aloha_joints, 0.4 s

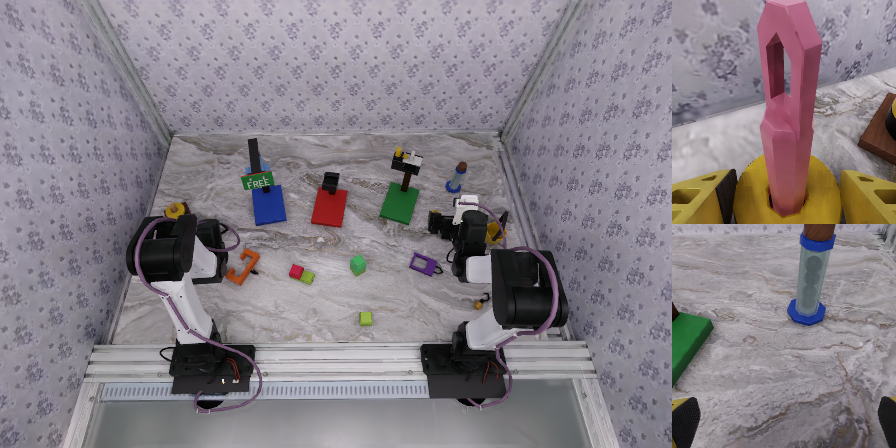R joints -3 88 21 41 2 -1, 379 -331 70, 89 -9 -45, -8 -100 4, 93. L joints 2 110 23 51 -58 -31, 306 471 29, 37 88 -31, 92 -39 -1, 54. Camera -169 -1 957, 50 0 -86, 0 -100 -1
[0.035, 1.922, 0.406, 0.886, -1.012, -0.549, 0.58, -0.053, 1.540, 0.359, 0.721, 0.039, -0.017, 1.00]

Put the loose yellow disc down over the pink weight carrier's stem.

[0.035, 1.957, 0.403, 0.925, -1.013, -0.558, 0.44, -0.053, 1.540, 0.359, 0.721, 0.039, -0.017, 1.00]
